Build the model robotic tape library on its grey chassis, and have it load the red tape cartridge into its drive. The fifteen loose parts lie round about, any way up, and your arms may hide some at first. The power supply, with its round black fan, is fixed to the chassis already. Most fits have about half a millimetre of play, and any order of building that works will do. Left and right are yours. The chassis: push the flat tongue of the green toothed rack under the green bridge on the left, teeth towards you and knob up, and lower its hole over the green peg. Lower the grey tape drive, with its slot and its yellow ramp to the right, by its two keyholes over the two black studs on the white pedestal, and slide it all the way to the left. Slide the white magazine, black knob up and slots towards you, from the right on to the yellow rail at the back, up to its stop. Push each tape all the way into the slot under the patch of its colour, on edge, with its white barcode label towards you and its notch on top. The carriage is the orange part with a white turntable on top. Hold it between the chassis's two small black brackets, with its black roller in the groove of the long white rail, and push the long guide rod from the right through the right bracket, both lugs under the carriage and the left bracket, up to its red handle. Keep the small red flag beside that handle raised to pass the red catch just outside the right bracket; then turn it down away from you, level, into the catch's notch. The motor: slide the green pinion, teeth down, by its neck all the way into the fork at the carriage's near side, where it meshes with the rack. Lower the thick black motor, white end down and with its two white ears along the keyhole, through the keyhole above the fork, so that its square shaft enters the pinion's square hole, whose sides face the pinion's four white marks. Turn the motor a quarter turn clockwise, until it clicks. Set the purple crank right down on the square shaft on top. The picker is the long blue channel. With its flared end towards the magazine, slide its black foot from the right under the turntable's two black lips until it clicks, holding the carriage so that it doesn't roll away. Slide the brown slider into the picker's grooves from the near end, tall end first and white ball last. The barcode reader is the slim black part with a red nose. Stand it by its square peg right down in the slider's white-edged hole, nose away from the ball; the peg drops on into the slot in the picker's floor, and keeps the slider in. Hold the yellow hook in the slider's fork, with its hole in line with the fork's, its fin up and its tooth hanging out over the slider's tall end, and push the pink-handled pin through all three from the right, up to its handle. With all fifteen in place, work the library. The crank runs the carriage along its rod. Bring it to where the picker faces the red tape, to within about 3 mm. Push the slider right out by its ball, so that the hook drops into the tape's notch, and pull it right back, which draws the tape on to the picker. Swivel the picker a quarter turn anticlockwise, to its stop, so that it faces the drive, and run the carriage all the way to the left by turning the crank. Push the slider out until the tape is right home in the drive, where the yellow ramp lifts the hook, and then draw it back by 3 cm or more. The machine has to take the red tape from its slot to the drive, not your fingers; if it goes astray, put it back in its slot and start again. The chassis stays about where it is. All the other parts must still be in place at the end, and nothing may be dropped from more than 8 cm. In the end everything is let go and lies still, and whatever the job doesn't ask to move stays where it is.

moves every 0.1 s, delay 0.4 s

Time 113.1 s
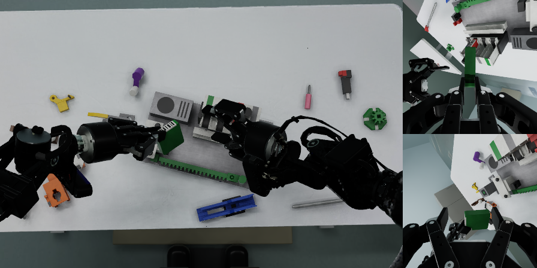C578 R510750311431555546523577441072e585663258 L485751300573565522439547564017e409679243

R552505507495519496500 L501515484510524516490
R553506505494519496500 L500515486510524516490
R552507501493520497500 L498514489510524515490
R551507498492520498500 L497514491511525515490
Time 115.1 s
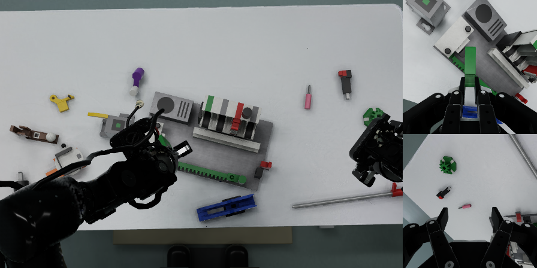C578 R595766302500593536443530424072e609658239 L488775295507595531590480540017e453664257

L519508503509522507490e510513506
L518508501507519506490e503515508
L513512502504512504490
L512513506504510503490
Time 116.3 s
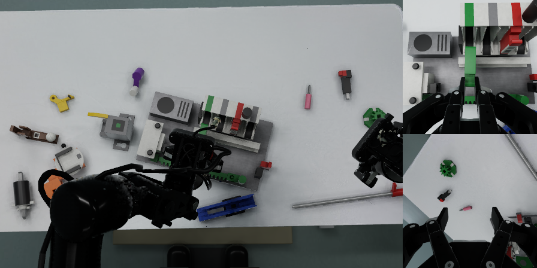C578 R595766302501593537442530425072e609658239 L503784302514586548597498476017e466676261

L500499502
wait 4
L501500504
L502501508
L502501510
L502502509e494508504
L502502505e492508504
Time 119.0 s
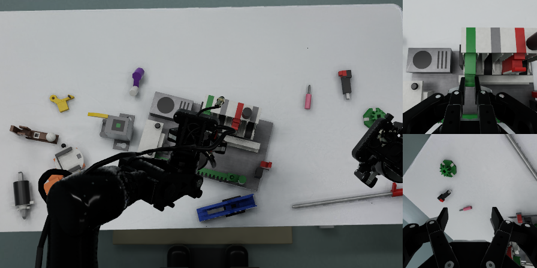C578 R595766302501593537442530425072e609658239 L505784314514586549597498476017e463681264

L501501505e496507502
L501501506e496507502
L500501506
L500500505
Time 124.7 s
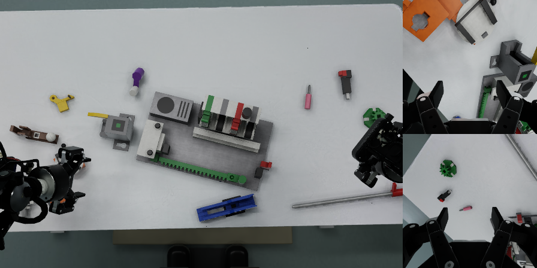C578 R595766302501593537442530425072e609658239 L434788283533592522508474596080e401682232

L464508485493481491500
L467508485493483493500
L475510488494487495500
L482511491495490496500
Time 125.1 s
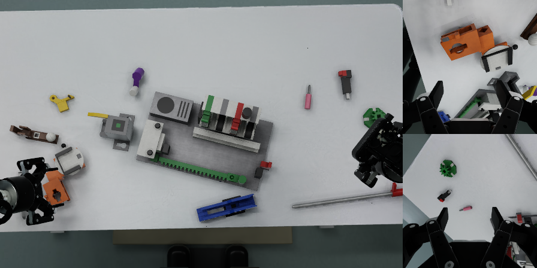C578 R595766302501593537442530425072e609658239 L419791277540589523473487595080e397685227

L494514496497495498500
L503515501
L505509502e504504512
L502504501e503501508
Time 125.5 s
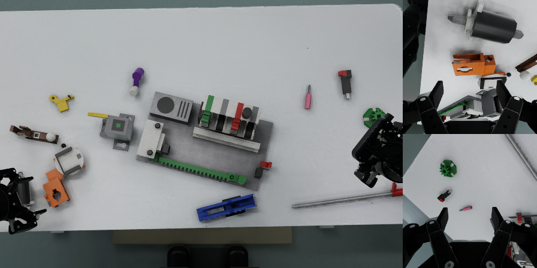C578 R595766302501593537442530425072e609658239 L408794273543587525453499588080e397688226

hold
L500500502
hold
hold
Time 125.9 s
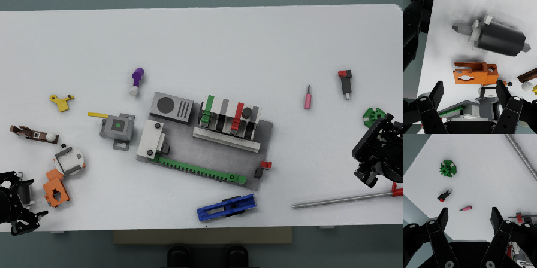C578 R595766302501593537442530425072e609658239 L409798273543587524452500588080e397690229

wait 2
L504506502
L507512504
L508514502
L506512501
L504509501
L503505500
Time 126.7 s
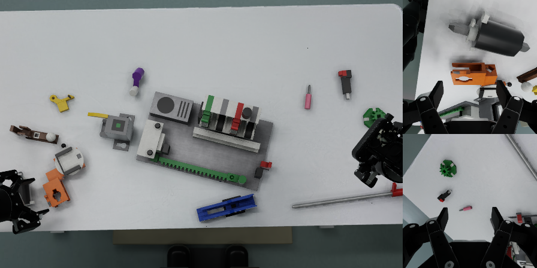C578 R595766302501593537442530425072e609658239 L410800274543587525452499588080e398692231

L503505500
L503506500
L504507501
L503507501e505505509
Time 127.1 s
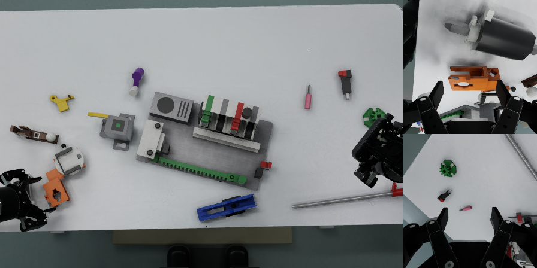C578 R595766302501593537442530425072e609658239 L412803275543587524452499588080e399694233

L503505500e504503508
L501502500500501500460
L500500500500500500460
L500501498499500500460
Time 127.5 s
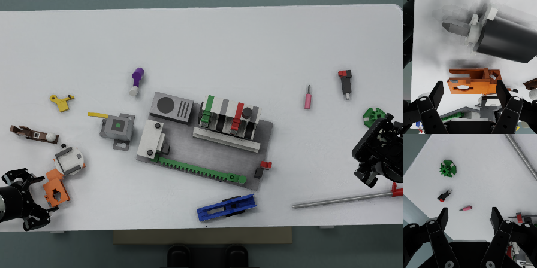C578 R595766302501593537442530425072e609658239 L413806276543587525451499587080e400696235

L500501498499500500460
L500501498499500500460
L500501498499500500460
hold
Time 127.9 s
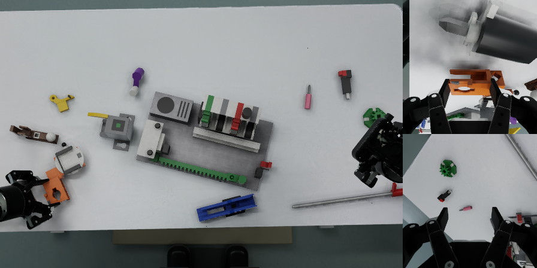C578 R595766302501593537442530425072e609658239 L413806276543587525452499588062e401696236

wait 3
L500490499
L500480499
L499468503
L499462505
L500475506503499499490
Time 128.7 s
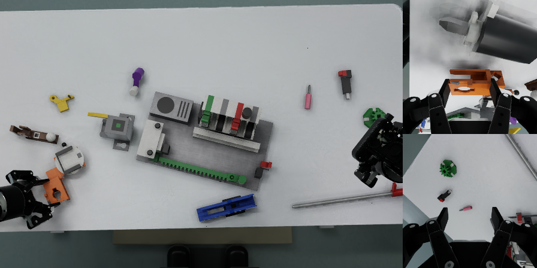C578 R595766302501593537442530425072e609658239 L414805275543587523452501588062e400694235

L500489506503499499490
L500497503
L500498503
L501498503
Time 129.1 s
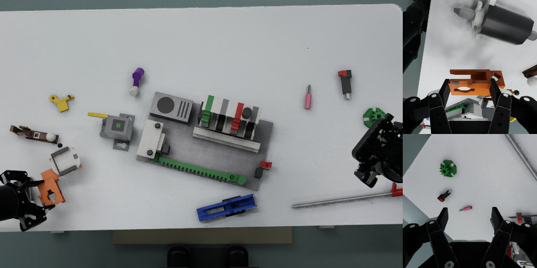C578 R595766302501593537442530425072e609658239 L413794275543587523452501588062e399688231

L501498503
L500499502
hold
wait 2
L508491501500502500490
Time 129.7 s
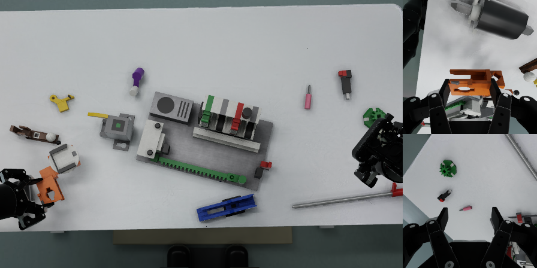C578 R595766302501593537442530425072e609658239 L413794275544587524452500588062e398686230

L515483502500504500490
L530473505501507500490
L540467505501509500490
L551465508502511499490
L554468509501513499490
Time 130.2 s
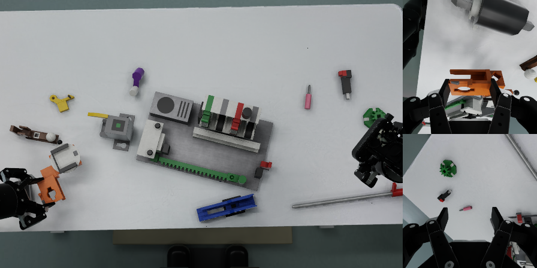C578 R595766302501593537442530425072e609658239 L416791276544587523454500589062e398684229

L557473508501514500490
L559479507501515500490
L561487506501515500490e523487532
L560494506500515501490e529489538
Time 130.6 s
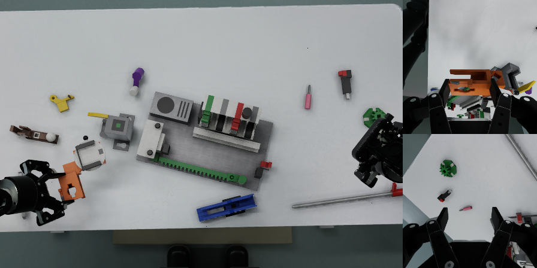C578 R595766302501593537442530425072e609658239 L435778278547587516467500594062e400678228

L560503504499516501490
L561509504500515501490
L558517503500514501490
L557522502499515501490
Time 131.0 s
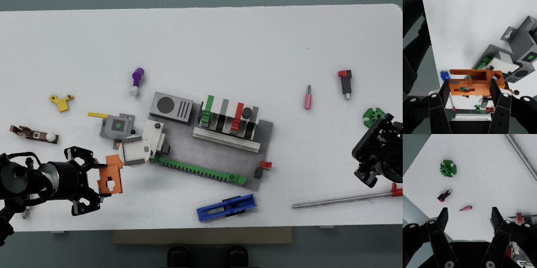C578 R595766302501593537442530425072e609658239 L459772281550586508486499599062e408674238

L552527502499514501490
L550529501499513500490
L540532500499510500490
L532533498499508501490
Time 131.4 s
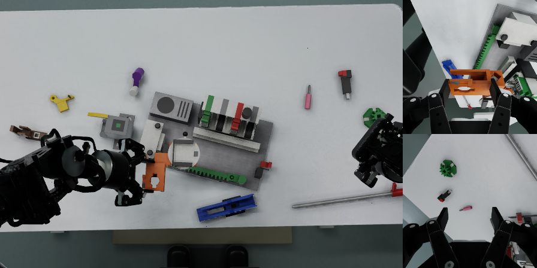C578 R595766302501593537442530425072e609658239 L482777284550587499505498600062e422677253

L518532498499505501490
L511530498
L503525499
L501519498
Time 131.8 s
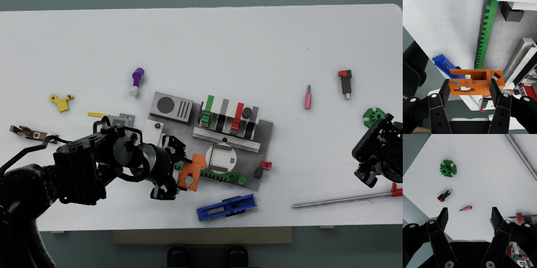C578 R595766302501593537442530425072e609658239 L499789285549587492519498598062e436687262

L500510499
L500504499
hold
hold
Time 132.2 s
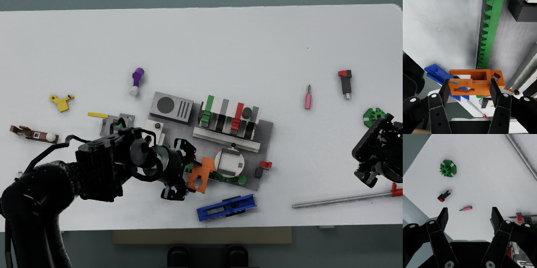C578 R595766302501593537442530425072e609658239 L501798285549587491521499598062e441695265

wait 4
L501502502
L501504504
L501504503
L502502505
L502501506
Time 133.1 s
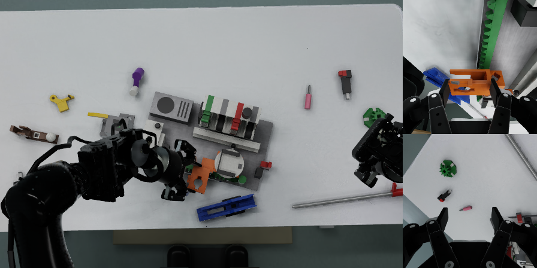C578 R595766302501593537442530425072e609658239 L501799286549587491521499598062e442697265

L502500505
L502499502
hold
hold
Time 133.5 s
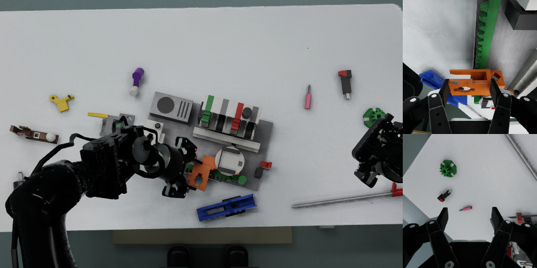C578 R595766302501593537442530425072e609658239 L502801288548587491522499598062e443698265

hold
hold
hold
L505500499
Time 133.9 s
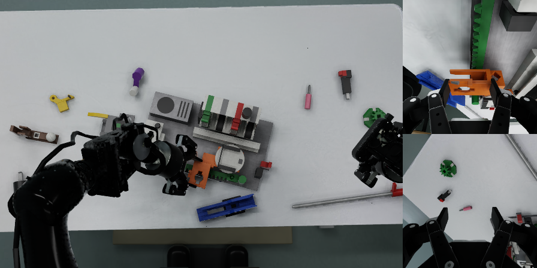C578 R595766302501593537442530425072e609658239 L502800288549587490521499598062e444699266

L509500498
L511500497
L511500497
L507500498
L506500499
L507500499
L507500499
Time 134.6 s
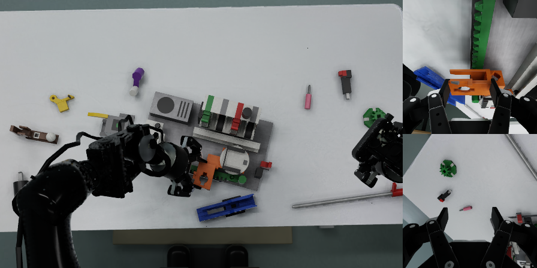C578 R595766302501593537442530425072e609658239 L506801287549587490521499598062e446699266

L506500499
L507500500
L508499499
L504499500
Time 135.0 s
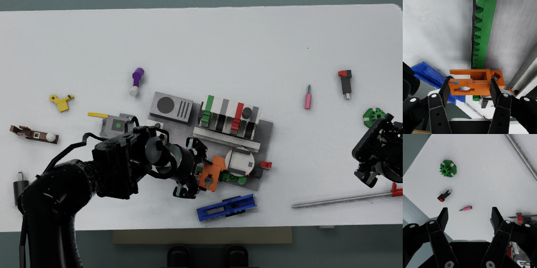C578 R595766302501593537442530425072e609658239 L508801286549587490522499598062e447699266

L501500500
hold
hold
hold
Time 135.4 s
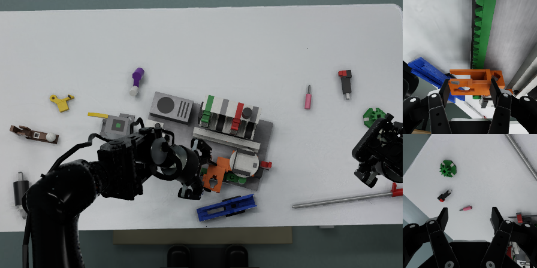C578 R595766302501593537442530425072e609658239 L511801286549587490522499598062e449699266

R502505495498495501460
R504511490496491502460
R509520483494485502471
R512526479493480502490
R515530474491479503500
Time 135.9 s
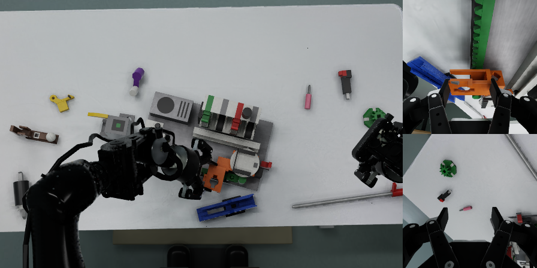C578 R595766301499593536444529422060e610658239 L511801286549587490521499598062e449699266

R515531473491478503500
R515531474491478502500
R515530473491478502500
R513527477492480502500
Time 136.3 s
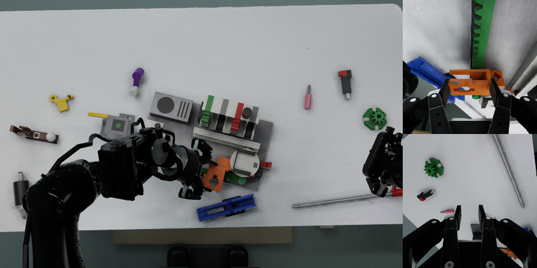C578 R598776293487596525467519407031e612663241 L511801286549587490521499598062e449699266

R512524479493483502500
R507522484494487501500
R505521487495490500500e491517516
R500519493498494500500e491514514
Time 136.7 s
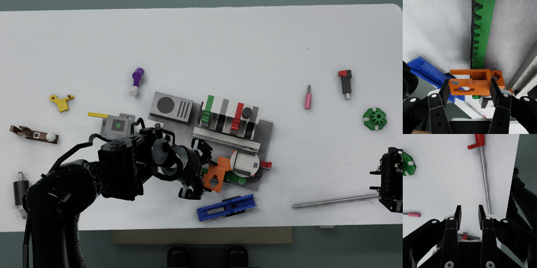C578 R603788282477597507499507400031e614671246 L511801286549587490521499598062e449699266

R498517497
R498509498
R499503500
hold
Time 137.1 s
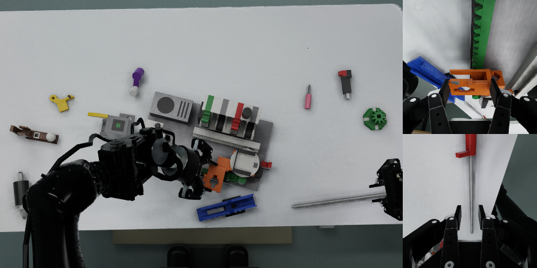C578 R605796277476597499513502401031e612678251 L511801286549587490521499598062e449699266

hold
hold
hold
R497512500
